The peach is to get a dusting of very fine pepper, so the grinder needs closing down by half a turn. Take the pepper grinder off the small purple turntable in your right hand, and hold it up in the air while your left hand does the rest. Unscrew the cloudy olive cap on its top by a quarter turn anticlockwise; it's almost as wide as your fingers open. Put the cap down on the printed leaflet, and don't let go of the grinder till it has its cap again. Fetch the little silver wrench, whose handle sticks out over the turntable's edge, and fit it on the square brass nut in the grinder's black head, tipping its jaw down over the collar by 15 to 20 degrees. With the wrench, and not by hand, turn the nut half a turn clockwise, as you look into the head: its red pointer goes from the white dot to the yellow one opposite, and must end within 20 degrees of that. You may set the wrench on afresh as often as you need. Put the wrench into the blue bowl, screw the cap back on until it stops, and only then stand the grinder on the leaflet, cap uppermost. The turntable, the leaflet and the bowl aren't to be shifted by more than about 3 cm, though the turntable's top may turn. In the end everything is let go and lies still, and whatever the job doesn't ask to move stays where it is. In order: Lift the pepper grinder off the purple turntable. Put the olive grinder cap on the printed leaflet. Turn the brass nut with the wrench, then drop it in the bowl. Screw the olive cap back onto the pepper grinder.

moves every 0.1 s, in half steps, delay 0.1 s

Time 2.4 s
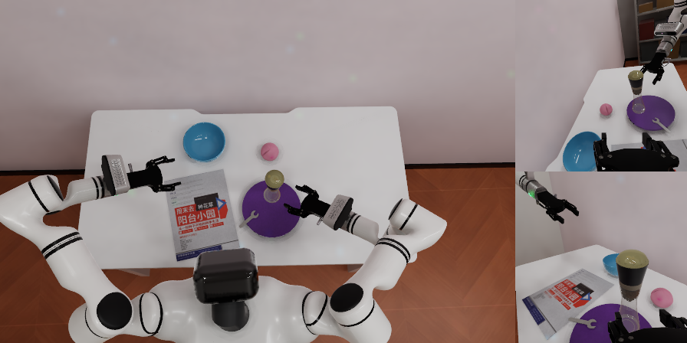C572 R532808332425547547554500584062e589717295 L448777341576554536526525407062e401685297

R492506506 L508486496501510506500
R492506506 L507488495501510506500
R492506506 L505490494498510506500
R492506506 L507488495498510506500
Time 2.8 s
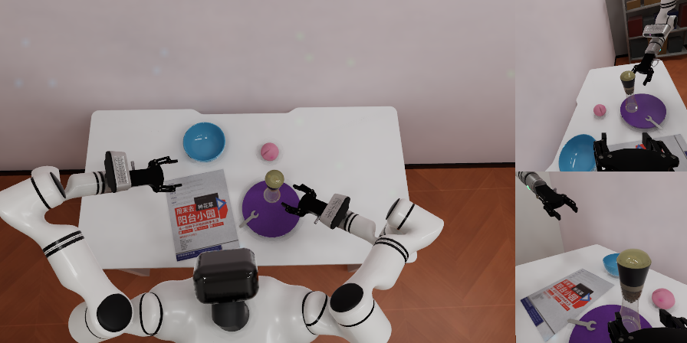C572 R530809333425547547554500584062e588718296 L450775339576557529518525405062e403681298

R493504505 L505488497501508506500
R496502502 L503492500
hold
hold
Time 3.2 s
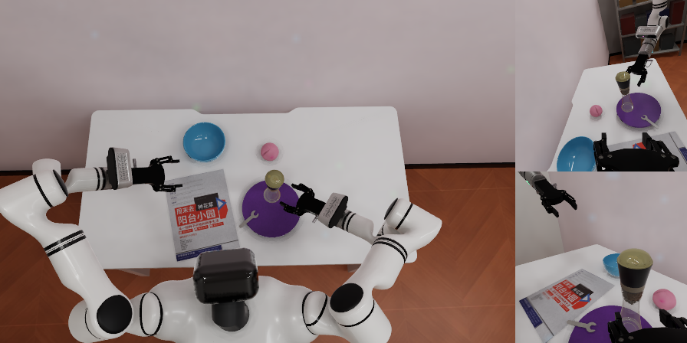C572 R529810333425547547554500584062e587719296 L451773339576559526513525404062e406679298

hold
R489504507498500499492 L498500499500502500500
R480508515500500500492 L501498498499504502500
R461514525500500500495 L504494495500506503500
R452524530 L508490494499508504500
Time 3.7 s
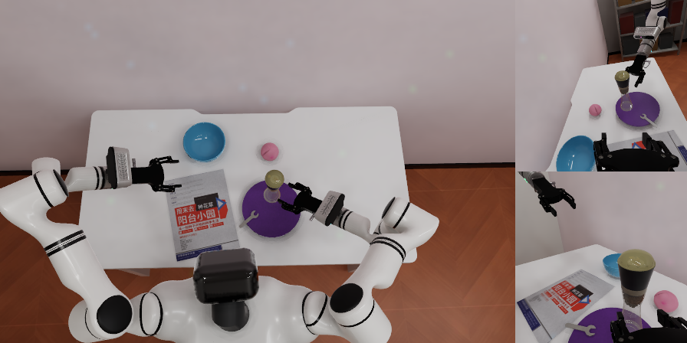C572 R526811335426547548554500584055e585719297 L450773339576560525512525404062e406678298

R451522527 L509486492498512506500
R461524522 L512482492501514506500
R473516514 L514480493499516507500
R484508507 L513480490498516509500
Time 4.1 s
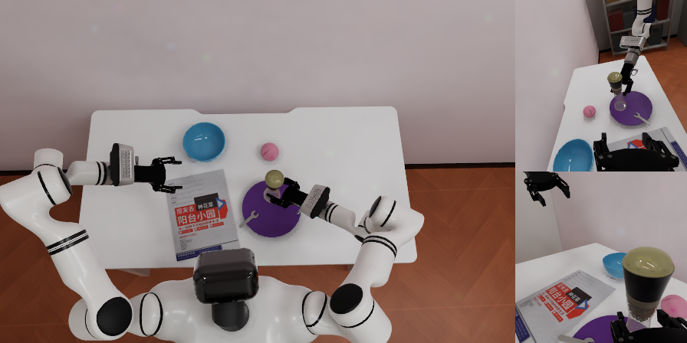C572 R518815341426548547554500584055e580723299 L452771337575564518503524403062e409675299

R495504503499500502460 L516478490498518509500
R500502503500500500460 L516480487498520509500
R500500500502498501460 L517482488498520509500
R500500500500500500465 L517484488498518509500
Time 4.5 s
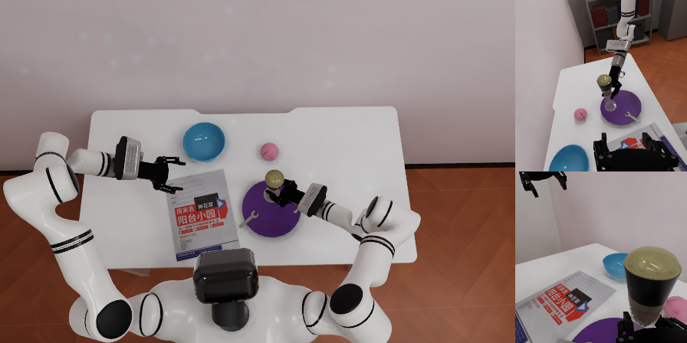C572 R517816342426547547554500584036e578724299 L455767334572569508490521403062e415671299

R500500497500500500465 L517488488498518509500
R501500498500500500465 L519490490498520509500
R500494500 L522496489498520509500
R498486499 L522500489498518509500
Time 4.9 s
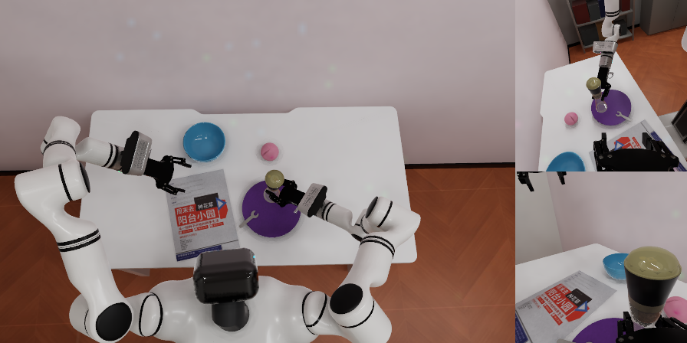C572 R517816342426547547554500584035e579724299 L458764332568574498477518405062e420669300

R487476497 L523506488497518510500
R477468499 L526508490497520510500
R458470494 L526510490498520509500
R445474491 L526510490498518509500
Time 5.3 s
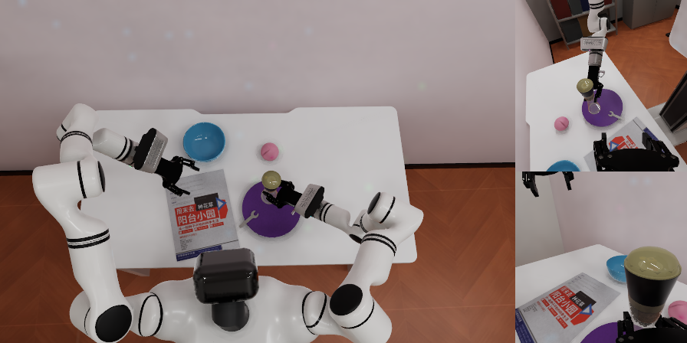C572 R513812340426548547553500585035e578720301 L462765330561578488464515408062e427670302

R435478485 L526510490495518509500
R433480484 L526510490498520509500
R433482481 L526510488498520509500
R433482481 L527508489495520509500
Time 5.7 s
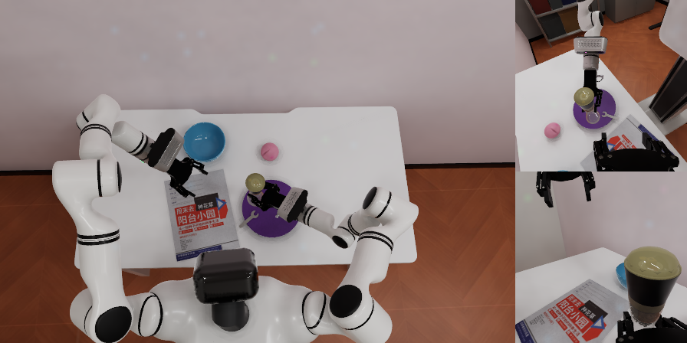C572 R501809336426548547553499584035e575719303 L467767329554582480452510413062e434672303

R430482481 L527510489496520507500
R431484480 L525512489498520509500
R434484479 L522510489498516509500
R442486483 L520506491498514506500
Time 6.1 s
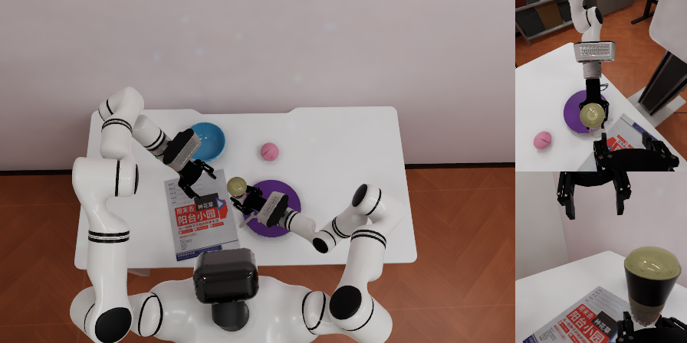C572 R488806332426548547554499584035e569719305 L471769327546584472441505419062e440676305

R455486489 L514504493496510505500
R464488491 L509504495497508503500
R468488492 L507506495499506502500
R471488491 L507504495
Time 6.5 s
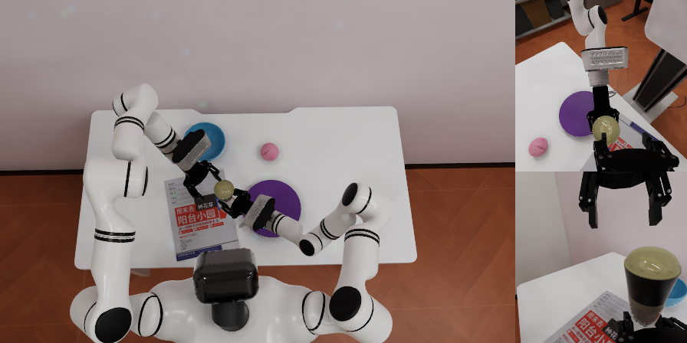C572 R479805330426548547554500584035e564720306 L474770327541585468436502423062e443679305

R475490495 L505502494499504502500
R481492498 L504502495
R484492497 L505502497
R484492497 L504502498
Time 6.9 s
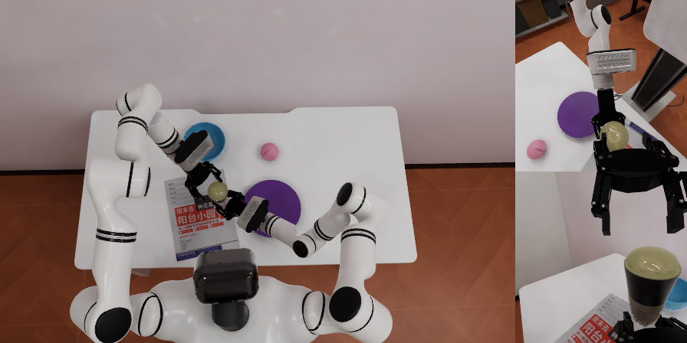C572 R476804328426548547554500584035e562721306 L474770326540586467435501424062e444680306

R484490497 L504500498499504502500
R484490497 L505500497
R486492499 L504502495
R492494501 L501502496
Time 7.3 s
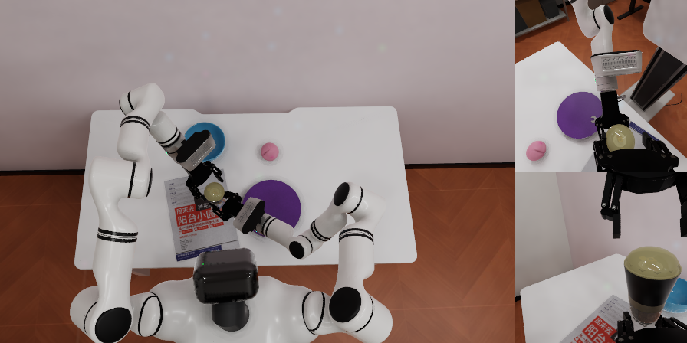C572 R473803327426548547554500584035e560721306 L475770326539586467434501425062e444680306

R496494502
R497494503
R497494503
R496494502
R499496502
R500498500
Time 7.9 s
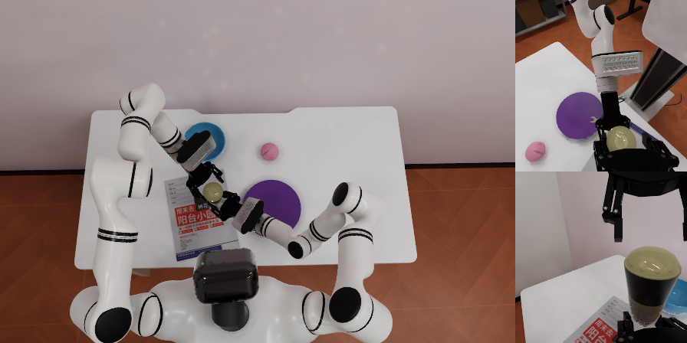C572 R472803327426547547554500584035e560721306 L475771326539586466434501425062e444681306

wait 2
L503506500
L503514500
L502520501
L500522503
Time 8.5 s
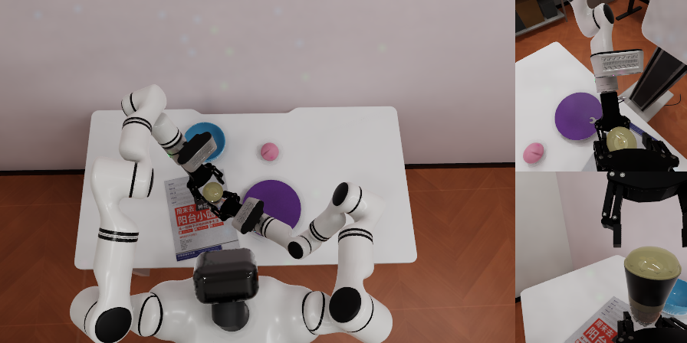C572 R472803327426547547554500584035e559721306 L475772325539586466434500425062e445682306

L500522503
L502522504
L502514504
L502504504
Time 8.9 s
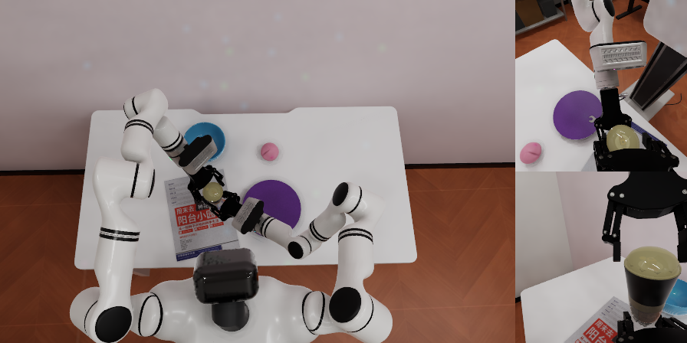C572 R472803327426547547554500584035e560721306 L475776325539586466434500425062e445684307

L502500504502500501460
L500500503500500500460
L499500502500500500460
L499502502500500500460
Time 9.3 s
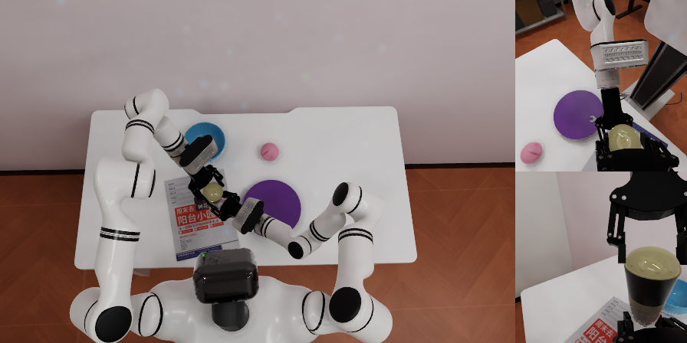C572 R472803327426547547554500584035e560721306 L475777326539586466433500425056e445685307

L500500500500500500460
L500500500500492500490
L499500502500484500490
L500498503502472501490
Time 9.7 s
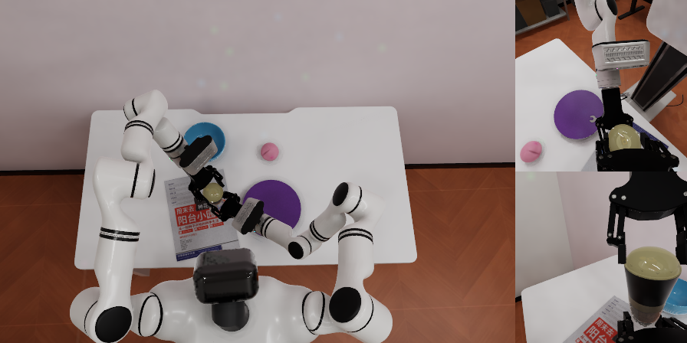C572 R472803327426547547553500585035e560721306 L476777325540586467436500423056e445683306

L500498503502464501490
R497498503 L499498504500462500490
L499498504500462500490
L497498503500462500490
